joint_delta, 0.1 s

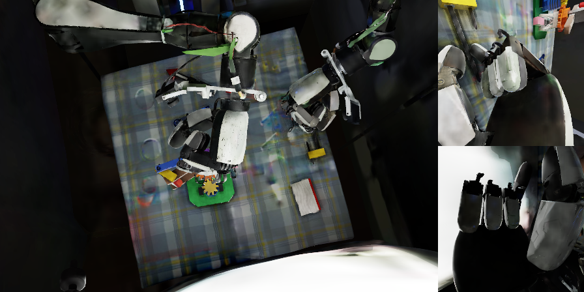R joints 7 -108 78 -69 -91 -42, 501 -85 271, 2 -48 -88, -100 -4 -1, 21, tips 39 99 71, 40 52 76, 22 77 8, 37 76 -6, 51 75 -20. L joints 59 -58 79 58 -55 78, 457 227 9, 27 1 -96, 3 -100 0, 10, tips 45 -86 65, 42 -48 67, 27 -70 9, 41 -69 -5, 55 -66 -17. Camera 666 -52 1104, -19 5 -98, 23 97 0

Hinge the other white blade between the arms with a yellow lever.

R495498501498499503507t500500500i500501500 L501495501499507500496t500500500i500501500
